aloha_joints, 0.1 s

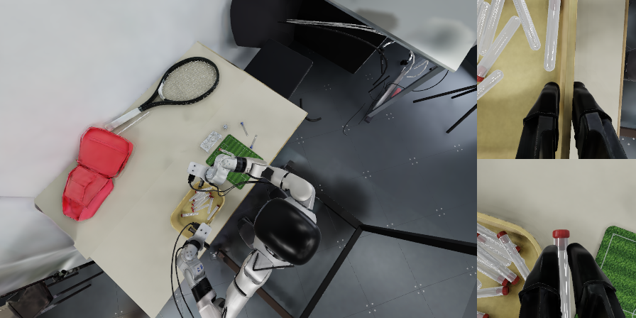R joints -78 -9 18 28 103 73 -78, 359 26 106, 49 19 -85, 34 -94 -1, 10. L joints -3 82 -5 -15 -23 7 -61, 210 190 50, 12 -54 -83, -99 -8 -9, 5. Camera 162 23 880, 15 -19 -97, -79 -61 0
[-0.053, 1.433, -0.093, -0.260, -0.408, 0.128, -1.070, 0.06, -1.369, -0.159, 0.312, 0.483, 1.798, 1.281, -1.354, 0.13]

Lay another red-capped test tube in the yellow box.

[-0.053, 1.433, -0.093, -0.260, -0.408, 0.128, -1.070, 0.00, -1.408, 0.058, 0.388, 0.590, 1.779, 1.139, -1.446, 0.00]
